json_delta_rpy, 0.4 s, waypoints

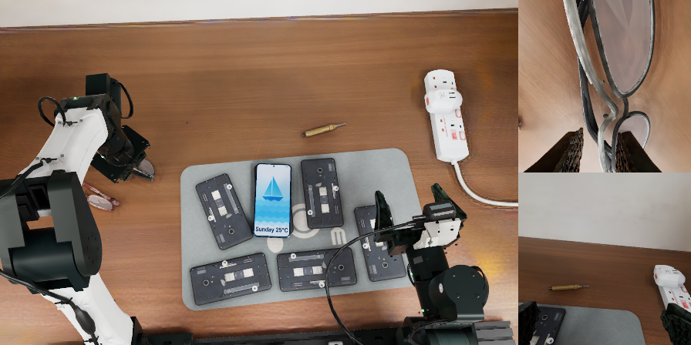R 244 -236 175, 99 10 -9, 10 -99 6, 88. L 365 281 33, 0 0 -100, 78 -63 0, 20. Camera 35 20 886, 34 0 -94, -3 -100 -1

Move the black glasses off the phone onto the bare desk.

{"right": {"position": {"x": 0.0, "y": 0.0, "z": 0.2}}, "left": {"position": {"x": -1.5, "y": -0.5, "z": -13.6}, "rotation": {"roll": 0.0, "pitch": 0.4, "yaw": 0.0}, "grip": 0.68}}
